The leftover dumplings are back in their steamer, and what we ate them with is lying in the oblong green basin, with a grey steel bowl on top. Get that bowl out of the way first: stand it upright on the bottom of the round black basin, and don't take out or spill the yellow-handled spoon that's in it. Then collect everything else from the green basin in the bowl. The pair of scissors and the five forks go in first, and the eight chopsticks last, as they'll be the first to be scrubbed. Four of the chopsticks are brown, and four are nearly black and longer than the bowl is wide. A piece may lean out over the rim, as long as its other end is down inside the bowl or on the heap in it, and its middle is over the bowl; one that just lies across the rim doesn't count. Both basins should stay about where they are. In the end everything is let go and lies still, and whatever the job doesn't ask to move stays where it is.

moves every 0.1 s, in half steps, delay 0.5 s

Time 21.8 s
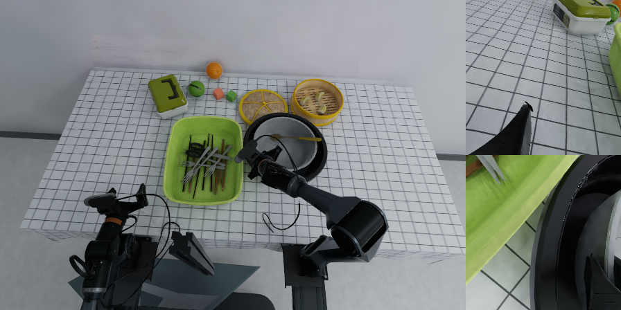C561 R529708362503576564570452554008 L416699329497536593598482510100

R522518495494508494500
R520518495494510494500
R518516493494508496500
R512512493496506498500
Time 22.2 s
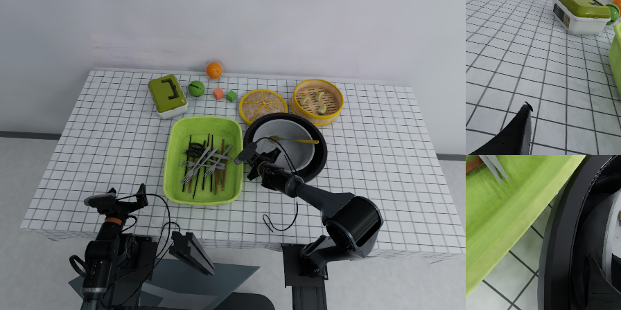C561 R528709362501575566569452554019 L416699329497536593598482510100

R508508496
R506508496
R506508496
R502504498
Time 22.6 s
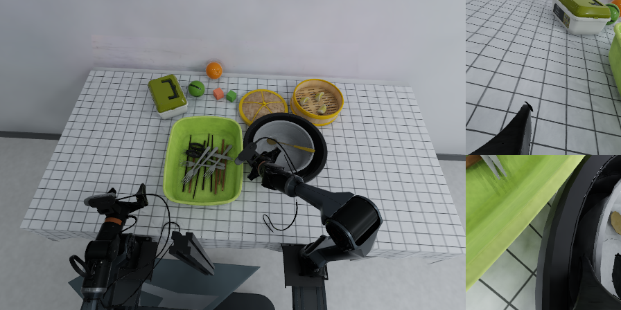C561 R530710363503576565569451554020 L416699329497536593598482510100

hold
hold
hold
R497472478
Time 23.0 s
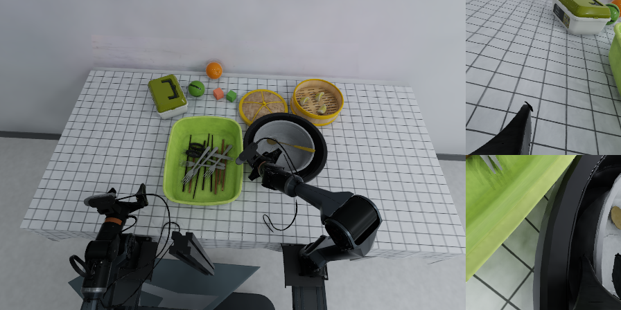C561 R531711362504576564569451553020 L416699329497536593598482510100

R496442458
R464410454492512508500
R432388457487526519500
R393394479479540531509
R373410490474550539509
R362444498472556545528
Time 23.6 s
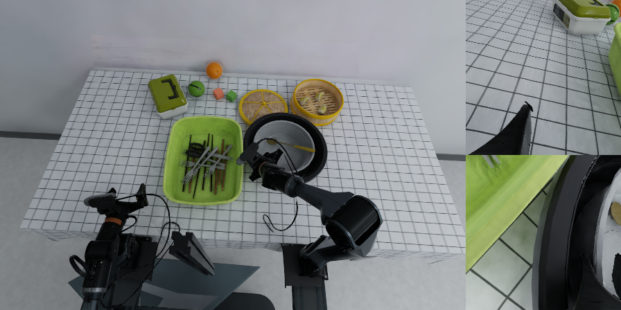C561 R531707359506578563570452552020 L416699329497536593598482510100

R358466500472558547524
R368480500476554545538
R376488502480552543527
R420492500489534529514
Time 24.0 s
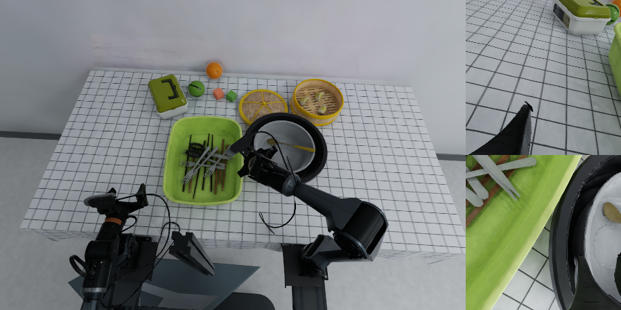C561 R518693356507584554585466541027 L416699329497536593598482510100

R458492498497516516500
R484490499500504506500
R490488500
R492488500
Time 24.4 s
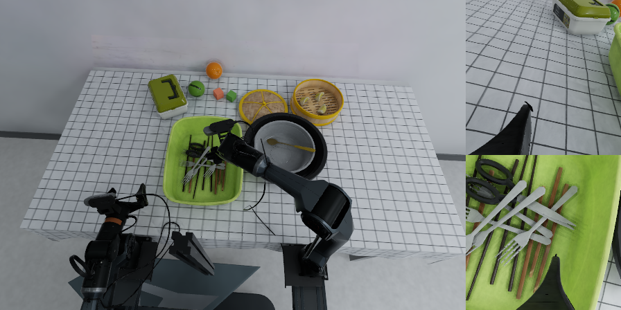C561 R496690356501592540599493514075 L416699329497536593598482510100

R492490498
R494492498
R496494500
R498494500
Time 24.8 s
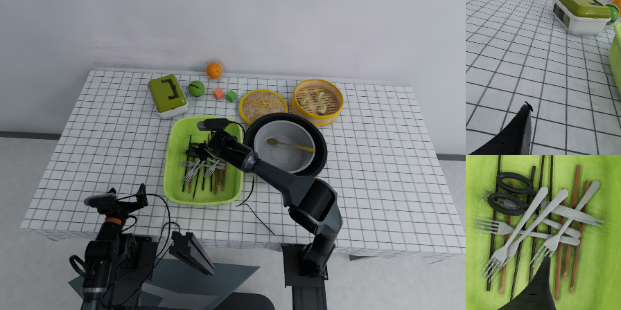C561 R492690356499593537600499506076 L416699329497536593598482510100

R498494500
hold
hold
hold
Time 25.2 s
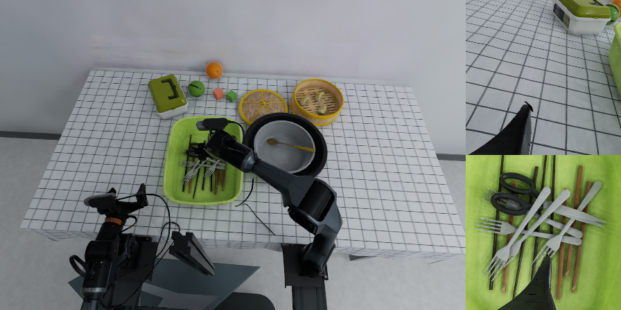C561 R491690356498593538600499506076 L416699329497536593598482510100

hold
R478522497488518511486
R454544494477538521486
R436566491465552528482
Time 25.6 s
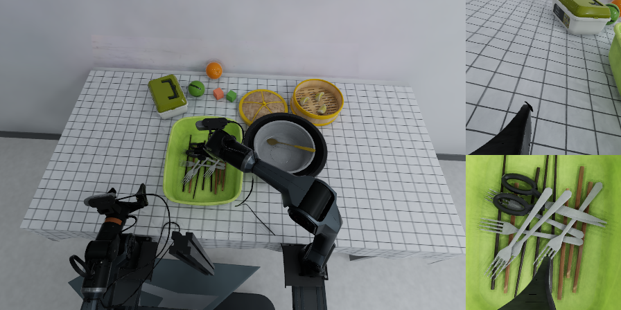C561 R490689356498593538600500506076 L416699329497536593598482510100

R429578487459558528489
R429580485455560528489
R431578489455560528494
R436572491457558526500
R440568493459554522500
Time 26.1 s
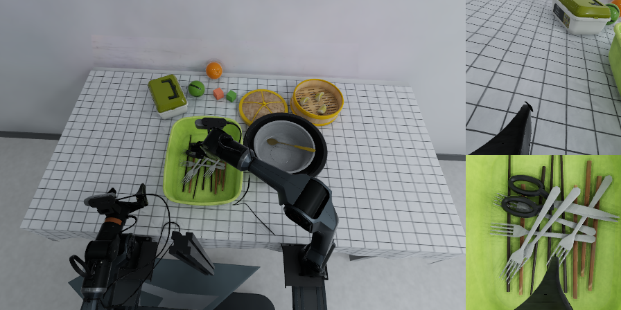C561 R484694355494595531599509491058 L416699329497536593598482510100

R462544496473536515500
R484524499484518507500
R498510500494506502500
R502506504
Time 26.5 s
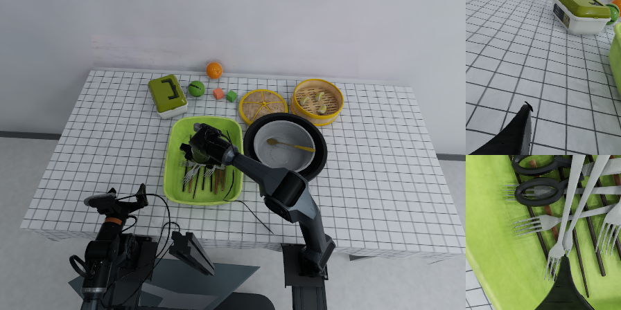C561 R472706352486598511588518456048 L416699329497536593598482510100

R504506504
R504506502
R502506502
R502506500
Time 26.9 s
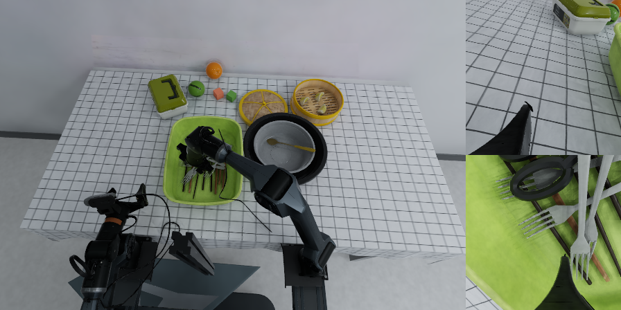C561 R467711351481598503580517442048 L416699329497536593598482510100

R502506500
R500506500
R500504500
hold
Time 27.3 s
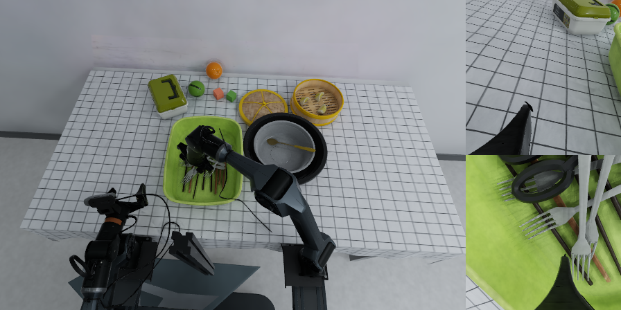C561 R467711352481598503579517442048 L416699329497536593598482510100

hold
hold
hold
R490534502
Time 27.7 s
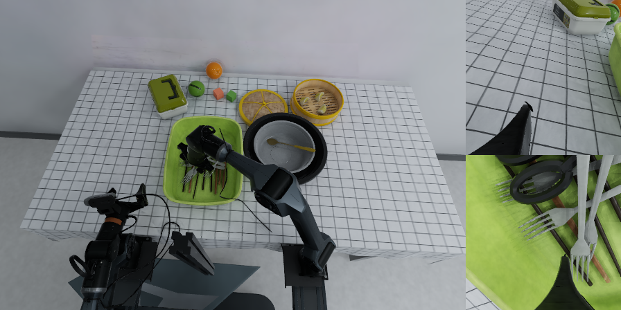C561 R467712351481598503579517441048 L416699329497536593598482510100

R480568505
R480584503
R486582501
R492548498
R494520498
R496506498
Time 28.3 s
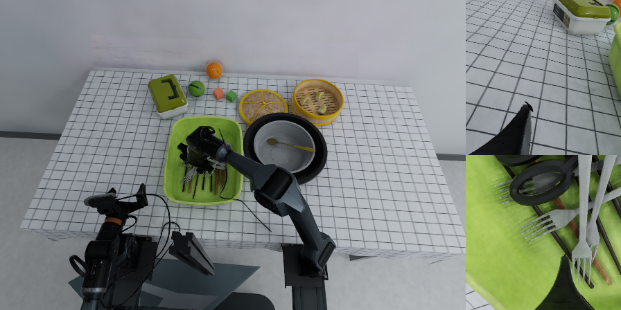C561 R466718352481598503579517441048 L416699329497536593598482510100

R498502496
R498500496
R498498496
R498498496500500500460
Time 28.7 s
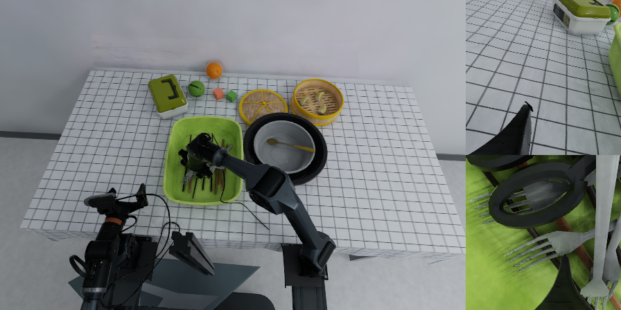C561 R465725353481598503579517441048 L416699329497536593598482510100

R498500496500500500460
R498500496500500500466
R498500496500500498479
R498498496500500500479
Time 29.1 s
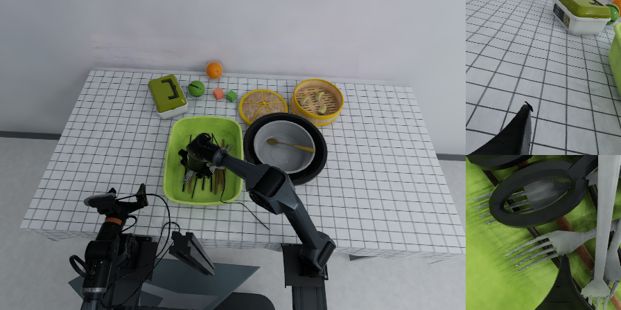C561 R465725353481598503579517441048 L416699329497536593598482510100

R498498496500498500479
R498478498
R498458498
R500430498502500502490
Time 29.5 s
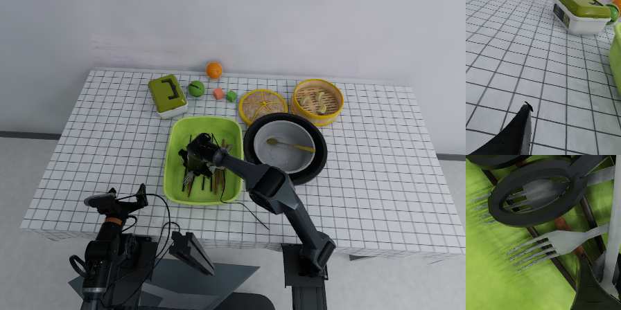C561 R465725353481598503578517440022 L416699329497536593598482510100

R500408498
R500422500
R502444502
R504470502
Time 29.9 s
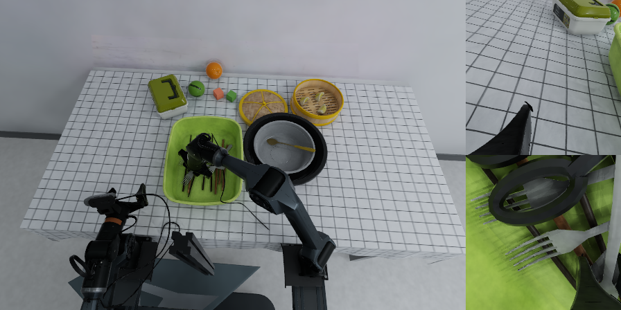C561 R465724353481598503578517440022 L416699329497536593598482510100

R502480504
R502480504
R502480504
R502484504
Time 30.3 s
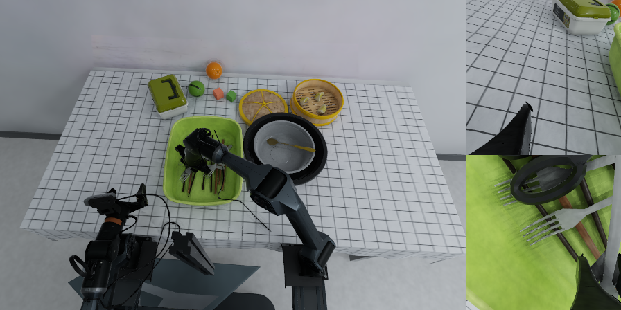C561 R464715352481598502578517440022 L416699329497536593598482510100

R502488504
R500492502
R500496502
hold
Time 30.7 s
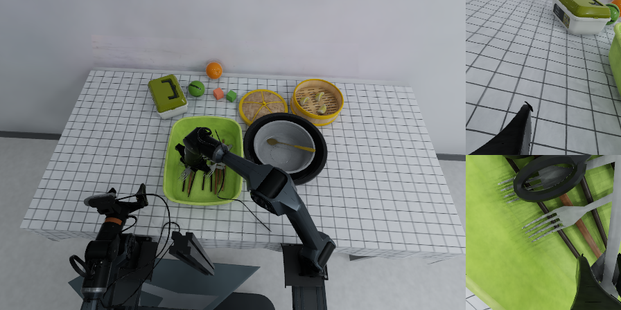C561 R464714352480598503578518440022 L416699329497536593598482510100

hold
hold
R544480508508474500490
R589460516514450499490
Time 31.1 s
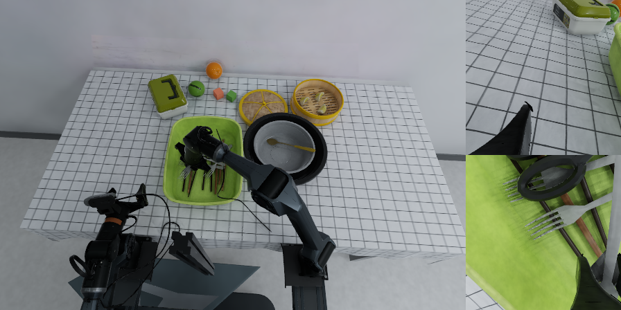C561 R464713352480598503578518440022 L416699329497536593598482510100

R631442524522426497490
R650434533526414497490
R662446535528412491490
R668462532529414483490
R673482528527418473490
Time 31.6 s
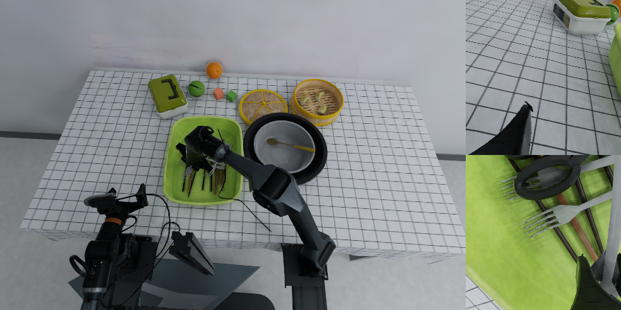C561 R474708353481598504588518455022 L416699329497536593598482510100

R677496526526422465490
R681504526522424459490
R685508528520426455490
R686518530512426451490
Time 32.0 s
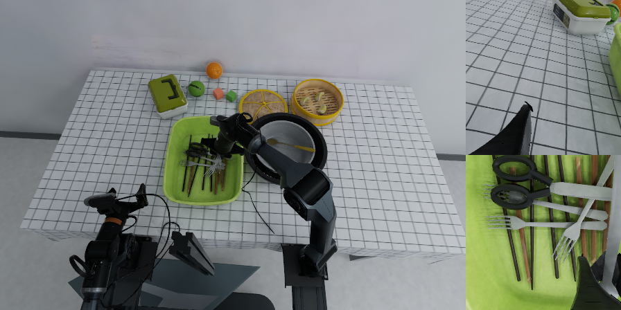C561 R497698359482598510598518497022 L416699329497536593598482510100

R683526528506426450490
R649574521488436456490
R619618513472446465490
R570632507467464479490
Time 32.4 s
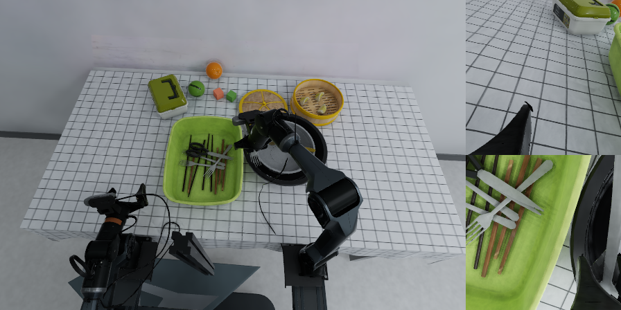C561 R527696364495598518592497539022 L416699329497536593598482510100

R540628504469476487490
R516582503482488495490
R506544504492494498490
R504522502496498500515
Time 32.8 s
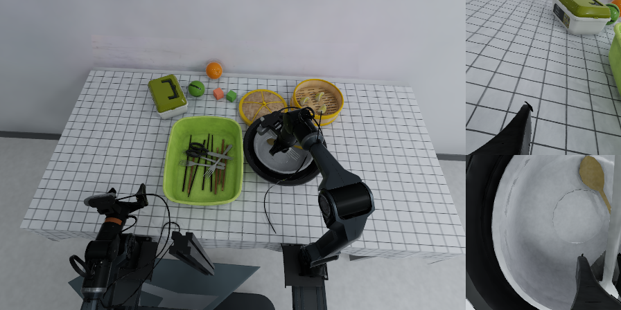C561 R553703368512598517569479570022 L416699329497536593598482510100

R504516502498500500515
R502516502498500500512
R502516502
R502514500
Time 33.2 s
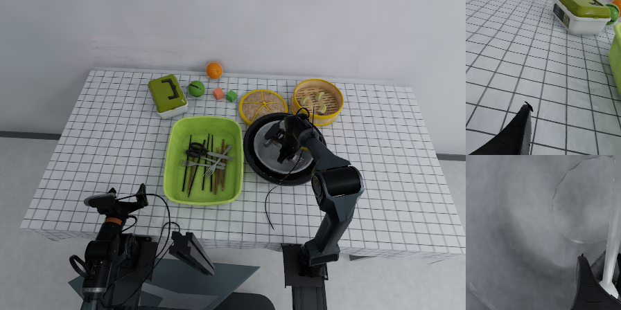C561 R557718368516599506560485578022 L416699329497536593598482510100

R502508500
R500506498
R500504498
R500502498
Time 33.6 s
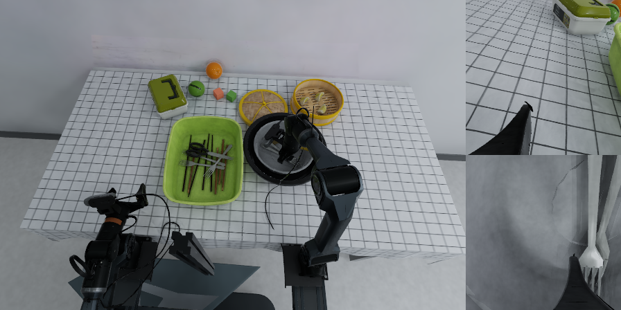C561 R558719369516599506560486578035 L416699329497536593598482510100

hold
hold
hold
R466466500508494510500
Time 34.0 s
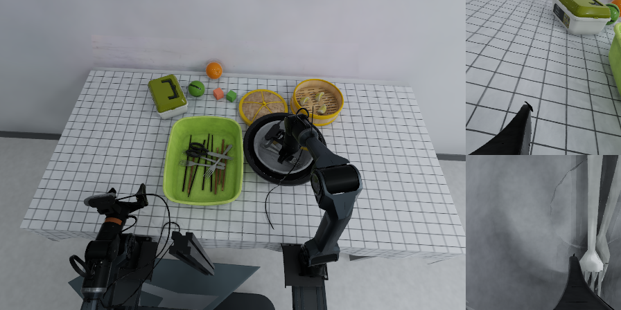C561 R558719369516599506560486579035 L416699329497536593598482510100

R432432503517486519500
R394398505525478531500
R366376508530474537500
R342390509526474539508
R328412506518472539508
R318450502506472536506
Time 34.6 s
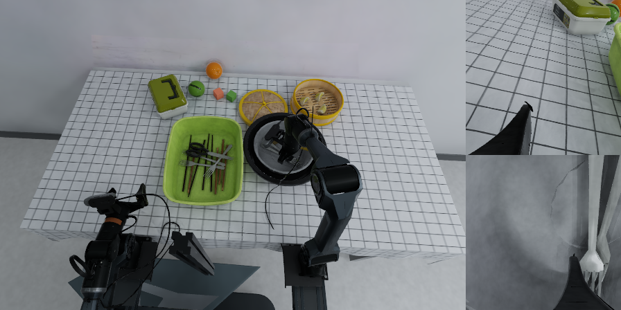C561 R555717369513599508559485579035 L416699329497536593598482510100

R314478500497472532500
R318520500487472527500
R324548498481472525500
R350562495479474521500
